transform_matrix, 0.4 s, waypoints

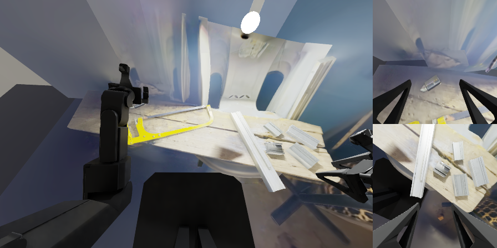R 260 -369 147, 30 16 -94, 42 -91 -2, 66. L 598 265 124, 83 9 -55, 0 -99 -17, 99. Base. Camera 217 24 483, 50 2 -87, 0 -100 -2
right matrix: 0.853 0.425 0.303 0.260 0.394 -0.905 0.160 -0.369 0.343 -0.017 -0.939 0.147; gripper: 0.066
left matrix: 0.562 0.000 0.827 0.598 -0.136 -0.986 0.093 0.265 0.816 -0.165 -0.554 0.124; gripper: 0.099
base: 0.000 0.000 0.000

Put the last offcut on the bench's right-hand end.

right matrix: 0.851 0.425 0.309 0.261 0.395 -0.905 0.157 -0.370 0.347 -0.012 -0.938 0.149; gripper: 0.068
left matrix: 0.562 0.002 0.827 0.598 -0.136 -0.986 0.094 0.265 0.816 -0.165 -0.554 0.124
